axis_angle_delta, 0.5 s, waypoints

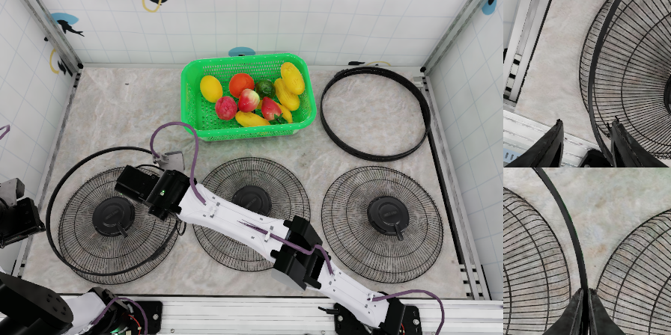R 284 170 95, 46 8 -88, 20 -98 2, 4. L 172 475 140, 6 2 -100, 45 -90 0, 33. Camera -1 -5 857, 42 0 -91, 1 -100 0

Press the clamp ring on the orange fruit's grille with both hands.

right position: 0.0 0.0 0.2; rotation: 0.86 -0.51 -0.03 0.2; gripper: 0.0
left position: 0.2 -0.2 -3.0; rotation: -0.11 0.68 0.72 0.2; gripper: 3.5
